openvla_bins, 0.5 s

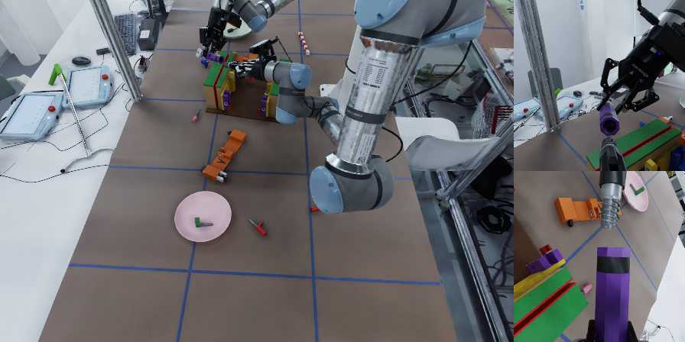R -200 -474 1297, -31 92 23, -60 -1 -80, 31. L -75 -396 1200, -71 -31 63, 68 -56 48, 11. Camera 1026, 0 -58 -82

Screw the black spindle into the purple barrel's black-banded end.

128 128 128 128 128 128 0 128 125 129 128 120 137 0
